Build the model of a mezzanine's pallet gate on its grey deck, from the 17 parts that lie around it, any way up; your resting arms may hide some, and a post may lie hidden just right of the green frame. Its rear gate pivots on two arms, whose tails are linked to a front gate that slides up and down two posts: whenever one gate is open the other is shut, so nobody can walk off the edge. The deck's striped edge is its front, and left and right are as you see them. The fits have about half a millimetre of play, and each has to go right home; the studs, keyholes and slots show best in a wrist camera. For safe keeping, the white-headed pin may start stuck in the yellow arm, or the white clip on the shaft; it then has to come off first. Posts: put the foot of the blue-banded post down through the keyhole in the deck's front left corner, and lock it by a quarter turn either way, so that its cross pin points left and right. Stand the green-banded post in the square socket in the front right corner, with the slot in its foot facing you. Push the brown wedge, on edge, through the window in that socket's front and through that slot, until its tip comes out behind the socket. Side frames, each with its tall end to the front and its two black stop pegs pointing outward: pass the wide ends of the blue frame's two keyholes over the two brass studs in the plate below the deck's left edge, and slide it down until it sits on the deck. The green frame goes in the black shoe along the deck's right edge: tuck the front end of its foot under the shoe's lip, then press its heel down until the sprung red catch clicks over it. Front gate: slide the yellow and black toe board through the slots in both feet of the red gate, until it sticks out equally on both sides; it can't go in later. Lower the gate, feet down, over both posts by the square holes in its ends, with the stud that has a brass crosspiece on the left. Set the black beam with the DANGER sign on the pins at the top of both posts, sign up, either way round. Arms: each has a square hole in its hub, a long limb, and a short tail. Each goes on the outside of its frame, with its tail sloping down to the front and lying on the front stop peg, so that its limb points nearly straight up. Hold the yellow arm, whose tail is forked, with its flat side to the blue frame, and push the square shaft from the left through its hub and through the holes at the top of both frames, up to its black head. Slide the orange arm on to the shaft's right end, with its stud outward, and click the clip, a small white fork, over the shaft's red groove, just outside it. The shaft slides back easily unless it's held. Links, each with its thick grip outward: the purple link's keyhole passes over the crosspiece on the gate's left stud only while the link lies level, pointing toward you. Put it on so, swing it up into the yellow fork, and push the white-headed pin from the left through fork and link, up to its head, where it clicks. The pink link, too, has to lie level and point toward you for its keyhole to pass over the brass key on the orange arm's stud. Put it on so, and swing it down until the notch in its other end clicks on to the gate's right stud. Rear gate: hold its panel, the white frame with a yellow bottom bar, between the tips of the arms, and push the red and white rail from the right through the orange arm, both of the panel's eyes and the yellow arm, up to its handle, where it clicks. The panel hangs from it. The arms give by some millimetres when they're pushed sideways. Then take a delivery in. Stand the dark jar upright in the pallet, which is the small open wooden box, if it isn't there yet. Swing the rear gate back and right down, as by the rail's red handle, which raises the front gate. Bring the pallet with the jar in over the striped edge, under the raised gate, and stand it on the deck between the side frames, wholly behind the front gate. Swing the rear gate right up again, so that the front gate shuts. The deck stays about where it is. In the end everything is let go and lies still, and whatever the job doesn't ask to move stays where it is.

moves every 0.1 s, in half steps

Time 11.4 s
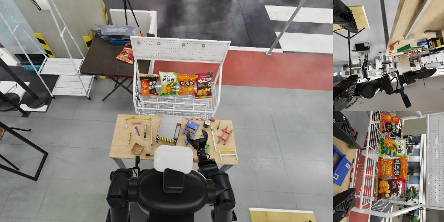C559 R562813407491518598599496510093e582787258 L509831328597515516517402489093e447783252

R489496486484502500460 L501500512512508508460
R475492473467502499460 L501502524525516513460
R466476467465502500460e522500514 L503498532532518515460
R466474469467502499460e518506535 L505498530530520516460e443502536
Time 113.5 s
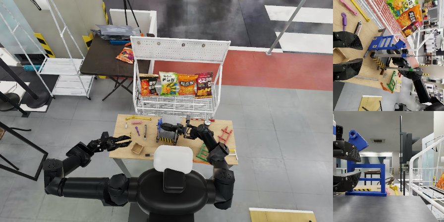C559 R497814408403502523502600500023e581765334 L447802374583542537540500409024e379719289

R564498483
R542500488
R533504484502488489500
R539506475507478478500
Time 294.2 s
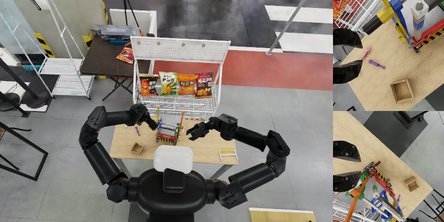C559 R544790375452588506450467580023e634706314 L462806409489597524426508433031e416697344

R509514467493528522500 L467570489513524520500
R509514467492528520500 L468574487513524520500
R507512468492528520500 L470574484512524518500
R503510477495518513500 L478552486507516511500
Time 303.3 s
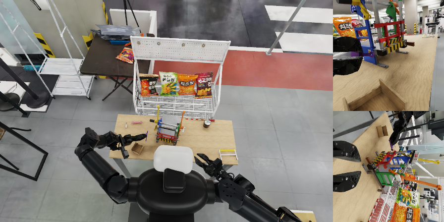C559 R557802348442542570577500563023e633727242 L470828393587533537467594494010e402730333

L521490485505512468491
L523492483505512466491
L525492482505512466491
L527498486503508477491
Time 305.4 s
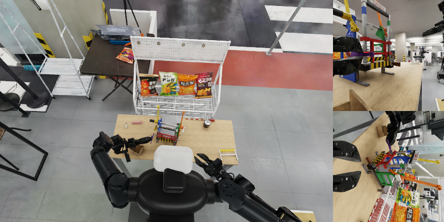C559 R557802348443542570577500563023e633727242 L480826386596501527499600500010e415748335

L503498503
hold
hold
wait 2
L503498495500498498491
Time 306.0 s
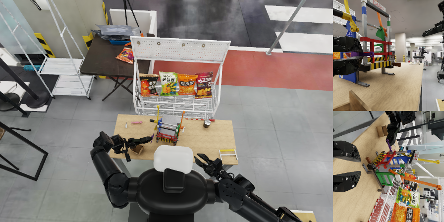C559 R557802348443542570577500563023e633727242 L481825387596501527499600500010e415748335

L506500490
L506502490500496498491
hold
hold
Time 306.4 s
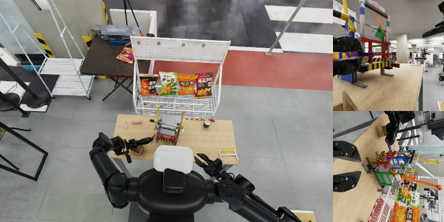C559 R557802348443542570577500563023e633727242 L482825385596499529501600500010e414748335

hold
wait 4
L502500500500502500491
L504500499
L506500499
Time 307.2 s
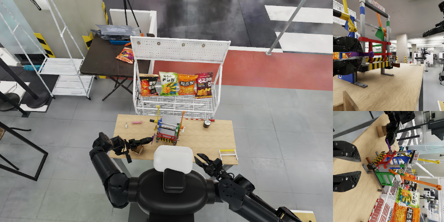C559 R557802348443542570577500563023e633727242 L482825385596500529500600500010e414748335

L508500498
L508500498
L512500497e492502492
L512500497e490502492
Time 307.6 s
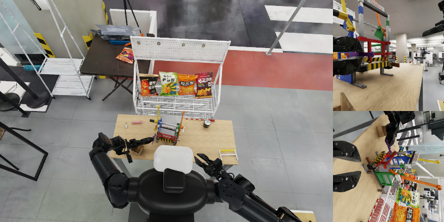C559 R557802348443542570577500563023e633727242 L483826386596500529500600501010e414748334

L511498495
L511500493
L505500497
hold
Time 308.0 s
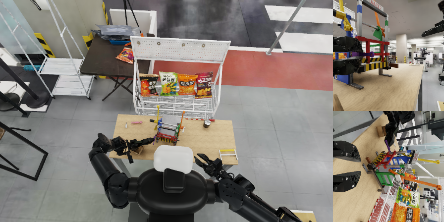C559 R557802348443542570577500563023e633727242 L485825385596499529501600500010e413748334

hold
hold
L502496502485500506491
L503492503469500509491
L501488504465502508491
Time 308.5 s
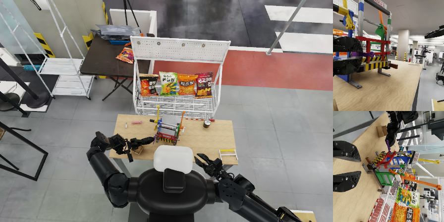C559 R557802348443542570577500563023e633727242 L485824385596507529497599485010e411744335

L501490504467502508491
L501490504467502510491
L501492504467502510491
L501492506467502510491
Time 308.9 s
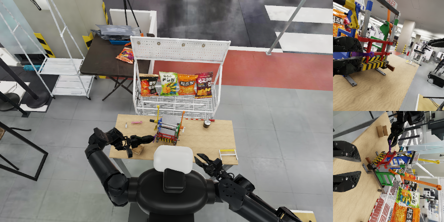C559 R557802348443542570577500563023e633727242 L485822386595519524492592461010e410739337

L501492506467502510491
L501492504467502510491
L501494504467502510491
L501494504467502510491
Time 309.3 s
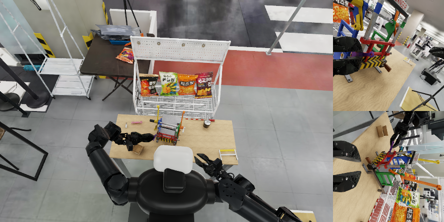C559 R557802348443542570577500563023e633727242 L485820387594530518486578440010e412736339

L500494502467502510491
L501496504465502510491
L501498506465502508491
L502500508465502508491
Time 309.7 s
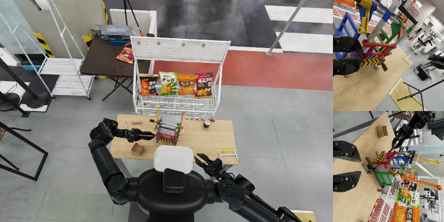C559 R557802348443542570577500563023e633727242 L486818388592539508482559422010e415735342

L502502508463502508491
L501502506463502508491
L501502506465500508491
L501502506463500508491
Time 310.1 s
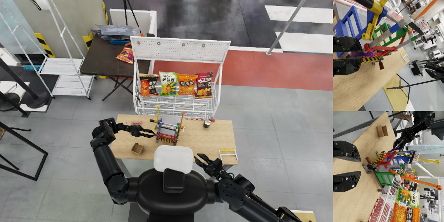C559 R557802348443542570577500563023e633727242 L486817390590544496478536409010e418735344

L501502506463502508491
L503502505463502508491
L503502505463500508491
L504502501479500507491
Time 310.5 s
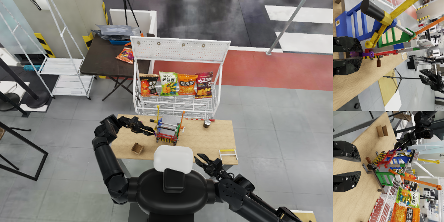C559 R557802348443542570577500563023e633727242 L486816392587546484477511403010e420734345

L503504497495502503491
L501504496
L499506496
L499506496
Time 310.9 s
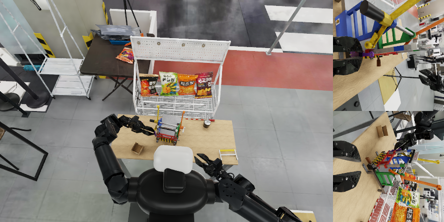C559 R557802348443542570577500563023e633727242 L486816392587547484476510403010e420734345

L501504496
L501504496
L499506496
L499506496
L501506496
L501504496
L499504496
L499506496
L499506496
L499506496
L501504494
L501504494
L499506496
L499506496
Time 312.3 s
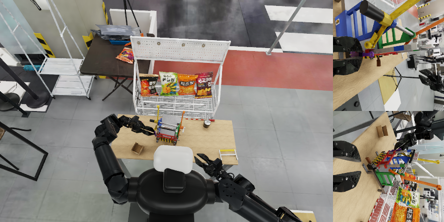C559 R557802348443542570577500563023e633727242 L486816392587547484476510403010e420734345

L499506496
L499504496
L499506496
L499506496
L499506496
L499504496
L499504496
L500502498494498501491
L500500500490494500491
L500500500490496500491
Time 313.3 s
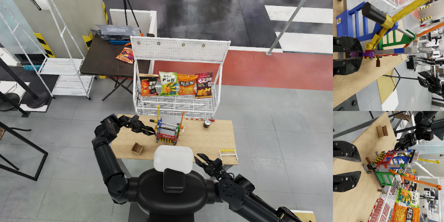C559 R557802348443542570577500563023e633727242 L486816392587546484479506402010e420733345

L500500500490500502491
L502502502488502503491
L502502502488502503491
L502502502488500503491
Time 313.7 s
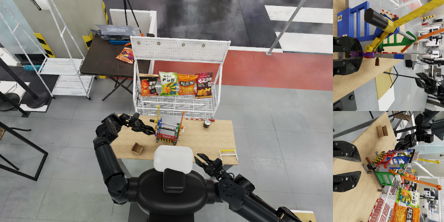C559 R557802348443542570577500563023e633727242 L486815393587546480478498402010e421734346

L502504502488500503491
L502504502490502502491
L502504502490502502491
L502504502488500503491
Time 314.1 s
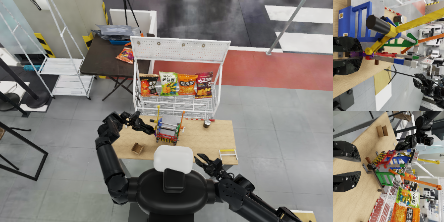C559 R557802348443542570577500563023e633727242 L487815394586545476478489403010e424735346

L502504502488500503491
L502504502488502503491
L502504502488502503491
L502504500492500502491
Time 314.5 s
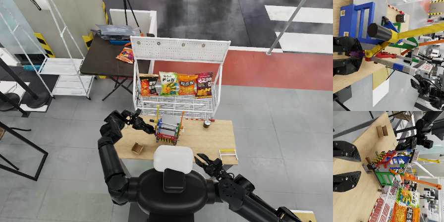C559 R557802348443542570577500563023e633727242 L487815395585545472478482404010e426737347

hold
hold
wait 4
L502502498500500502516
L500502498500500502516
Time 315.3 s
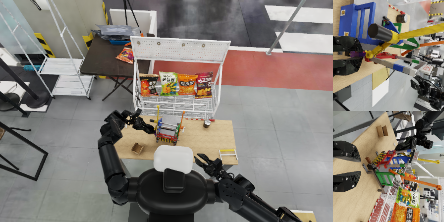C559 R557802348443542570577500563023e633727242 L487816394585545472478481404016e426737347

L498500498500502500513
L497496505502500500506
L499496506
L499496504
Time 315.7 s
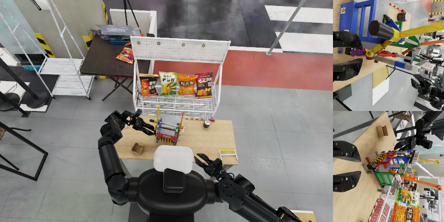C559 R557802348443542570577500563023e633727242 L487816394585545471478480405025e426737347

L497496507
L497496507
L499496506
L499496504
L492490508
L482486512
L473482516
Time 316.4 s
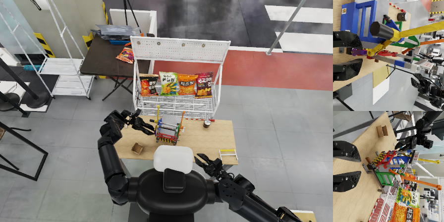C559 R557802348443542570577500563023e633727242 L485815394584545471477480405025e426737347

L468480520
L459476520
L454474523
L456488506512506506500
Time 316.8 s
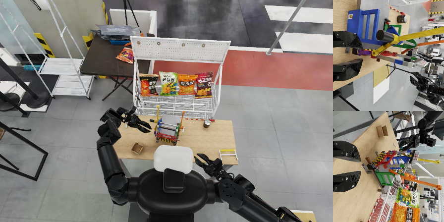C559 R557802348443542570577500563023e633727242 L478812396584546471477481405025e424737346

L462506486524516513500
L463508480526520517500
L462506486526520517500
L461506490528520516500
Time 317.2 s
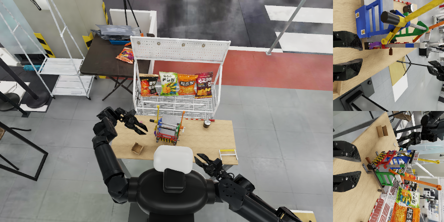C559 R557802348443542570577500563023e633727242 L471814392575559469466493406025e421731346

L461508492528520516500
L462506494526520517500
L462506496526520517500
L463506500526520517500
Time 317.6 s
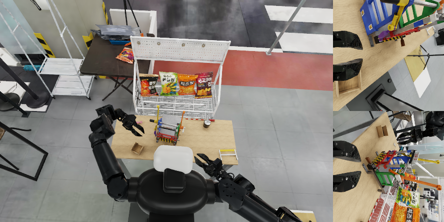C559 R557802348443542570577500563023e633727242 L463818390561574472451507413025e419722347

L461506501526520517500
L464504504526522517500
L466504504526522517500
L467504508526522517500
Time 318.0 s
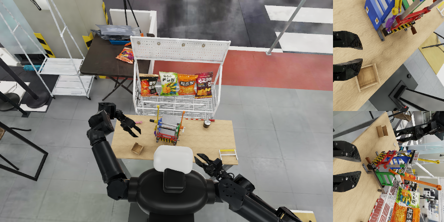C559 R557802348443542570577500563023e633727242 L457821390549584478439515422025e419714348

L465504510527522518500
L466504514527520518500
L468504513526520517500
L469504517526522517500
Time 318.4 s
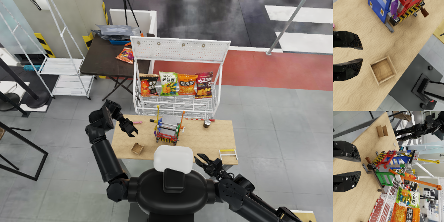C559 R557802348443542570577500563023e633727242 L448824392533594490424520438025e421703348

L469504517526522517500
L470504521526520517500
L470506521526520515500
L470506523526522515500
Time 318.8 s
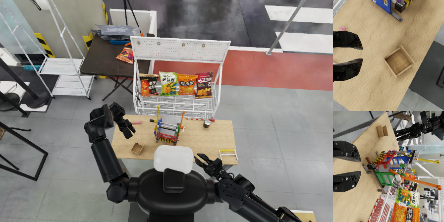C559 R557802348443542570577500563023e633727242 L442826396522597503414521453025e423696347

L468506524524520517500
L471506527524520517500
L472506529524522517500
L470508529524520517500e495492495
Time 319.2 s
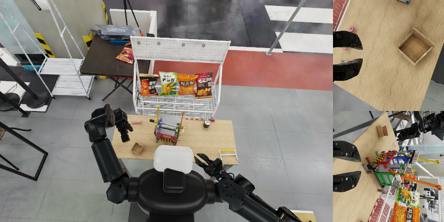C559 R557802348443542570577500563023e633727242 L435829403510597521405516473025e424692347

L470508529526520515500e491498496
L471510533526520515500
L469510534524520517500
L471512535522520517500
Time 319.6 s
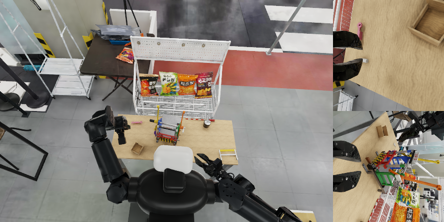C559 R557802348443542570577500563023e633727242 L429831411503592539401507490025e424693347

L471514535522518515500
L482510520514512509500
L490520510505506505500
L493522516
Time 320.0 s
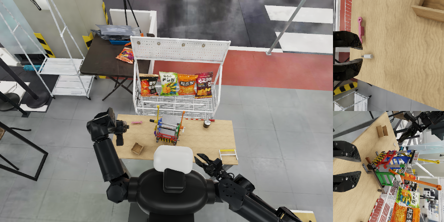C559 R557802348443542570577500563023e633727242 L425834415500589546400502498025e425697349

L494522520504504501500
L498516517
L497514513502502502500
L499510515
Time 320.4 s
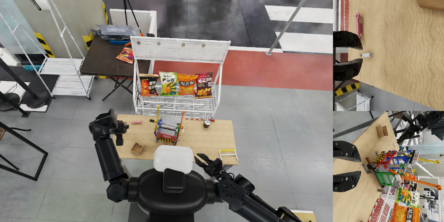C559 R557802348443542570577500563023e633727242 L424837417501588548400501499025e425701350

L499510513502502502500
L499508513504502501500
L499508513
L500506508502502502500
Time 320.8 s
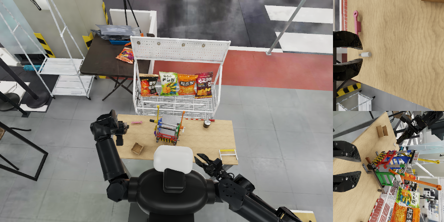C559 R557802348443542570577500563023e633727242 L424840419500587550400500501025e426704350

L500500508
L499498506
L499498504
L499498504
L499496504
L499496504
L499496504
L499496504
L499496504
L499496504
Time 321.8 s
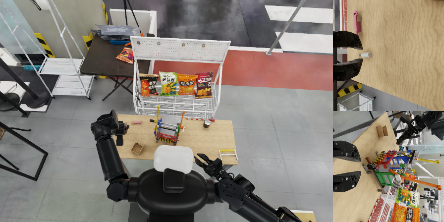C559 R557802348443542570577500563023e633727242 L424840419500587550400500501025e426705351

hold
hold
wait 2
L500514500500494500510
L498524500500492500510
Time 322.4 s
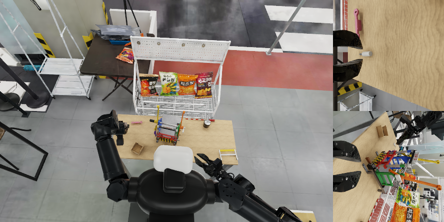C559 R557802348443542570577500563023e633727242 L424841420499586550400499499029e426706351

L501526496500494498508
L500520500
L500518502
L500516502
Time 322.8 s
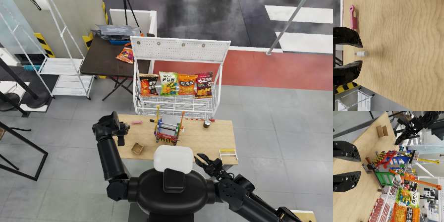C559 R557802348443542570577500563023e633727242 L423845420498586550400500497035e427709351

L502516502
L503514503
L502516502
L502512500
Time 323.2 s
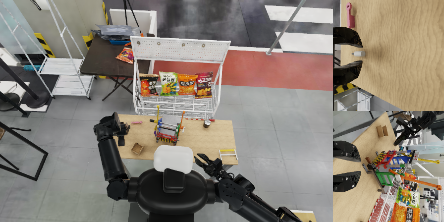C559 R557802348443542570577500563023e633727242 L423847421498586550400500497035e427712351

L502506498
hold
hold
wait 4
L502500500500498500466
